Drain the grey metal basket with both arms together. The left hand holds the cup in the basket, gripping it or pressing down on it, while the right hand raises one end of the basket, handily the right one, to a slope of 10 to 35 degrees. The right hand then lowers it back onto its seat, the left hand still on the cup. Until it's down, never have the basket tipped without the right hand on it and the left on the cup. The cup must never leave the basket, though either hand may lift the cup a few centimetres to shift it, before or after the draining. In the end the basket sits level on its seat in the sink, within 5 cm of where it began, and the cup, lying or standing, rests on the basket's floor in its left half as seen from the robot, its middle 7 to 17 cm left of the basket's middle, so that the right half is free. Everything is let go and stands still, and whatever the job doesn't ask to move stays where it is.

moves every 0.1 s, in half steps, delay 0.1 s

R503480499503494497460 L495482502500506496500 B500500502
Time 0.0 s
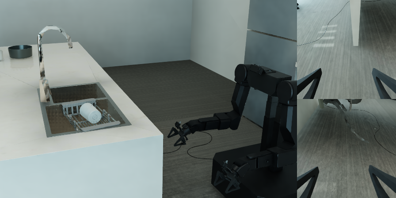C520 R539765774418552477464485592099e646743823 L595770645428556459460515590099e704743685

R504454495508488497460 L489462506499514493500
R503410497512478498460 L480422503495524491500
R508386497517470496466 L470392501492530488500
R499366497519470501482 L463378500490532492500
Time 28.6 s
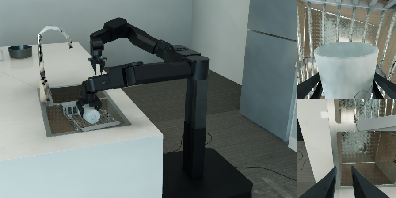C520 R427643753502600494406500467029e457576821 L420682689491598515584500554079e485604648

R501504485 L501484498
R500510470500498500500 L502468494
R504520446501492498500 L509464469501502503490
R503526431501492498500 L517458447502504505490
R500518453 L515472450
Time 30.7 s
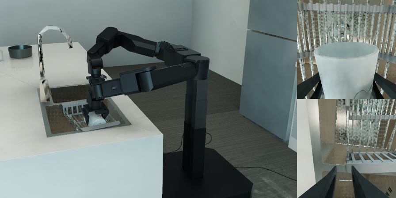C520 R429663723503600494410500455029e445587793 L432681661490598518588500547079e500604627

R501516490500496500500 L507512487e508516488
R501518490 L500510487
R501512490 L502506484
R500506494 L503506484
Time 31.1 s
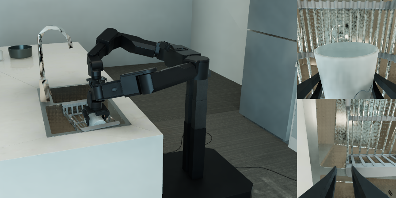C520 R429666722503600494411500454029e444589792 L432683661491598519589500545079e501605627

R500500494 L503506486
R500500494 L505506487
R500500494 L503506486
R499502496 L505506487
L504504489
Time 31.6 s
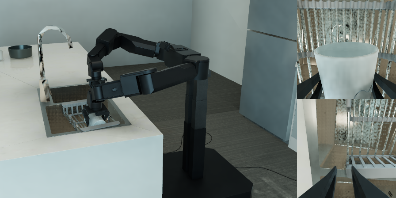C520 R429666721503600494411500454029e444589792 L432683660490598519589500545079e501606627

L503504491
L503504492
L502504494
L502504494
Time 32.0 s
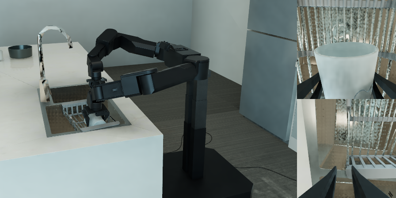C520 R429666721503600494411500454029e444589792 L432683660490598519589500546079e501606626

R496512499 L501504496
R495528496 L501504496
R497548497 L503504497
R499554497 L501504496
R499544497 L503504497
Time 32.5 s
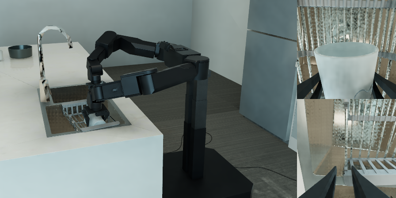C520 R428673720503600494411500454029e443593790 L432683659490598519589500546079e501606626

R499534497 L503504497
R499528497e494528500 L503504497
R500526500e493526502 L503504499
R502524501 L503504499
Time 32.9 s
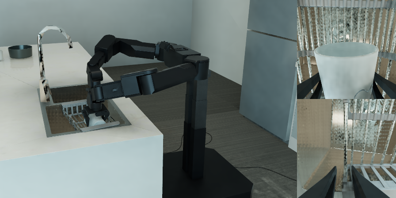C520 R428680720503600494412500453029e441599789 L432683659490598519589500546079e501606626

R497514503 L503504499
R497508501 L503504499
R500512500 L503504499
R502516501 L503504499
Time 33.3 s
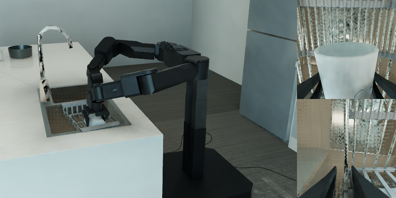C520 R428683720503600494411500454029e441602789 L432683659490598519589500546079e501606626

R502516501 L503504499
R502510501 L503504499
R499504502500498500471 L503504499
R499500502500498500471 L503504499
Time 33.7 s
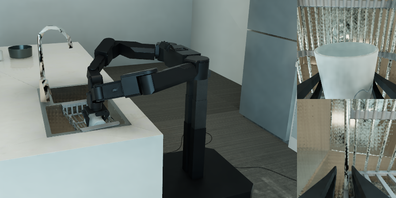C520 R428686719503600494411500454022e440603788 L432683659490598519589500546079e501606626

R499500502501500498485 L503504499
R505502504501498498495 L503504499
R507502505501498498495 L503504499
R508500503501500498495 L503504499
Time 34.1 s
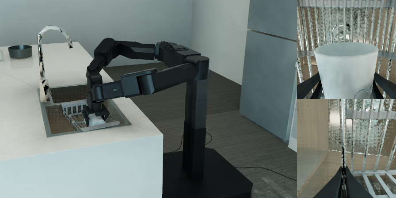C520 R427686719502600493411499454005e440603788 L432683659490598519589500546079e502606626

R506500502 L503502497
R506500502 L503502499
R506500502 L503502499
R506500502 L503502499
R506500500
R506500500 L503504499
R506500500
R506500500
R513492500502500501495 L503500497502502501490
R519482500506502502495 L507498498506504502490
R525464500511504506495 L510490497509506503490
R529448502514506509495 L511484498513508507490
